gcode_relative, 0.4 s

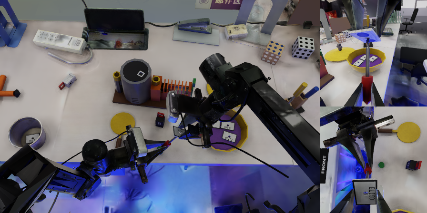R 268 -62 185, -16 55 -82, 98 2 -17, 29. L 252 -12 120, 30 -95 -5, -95 -30 -1, 15. Camera -11 8 840, 47 -2 -88, -2 -100 1

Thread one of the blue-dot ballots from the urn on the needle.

T1 G91 G1 X-1.5 Y2.8 Z-5.7 A0.0 B0.0 C0.0 S22.9
T2 G91 G1 X0.0 Y0.0 Z0.0 A0.0 B0.0 C0.0 S0.0
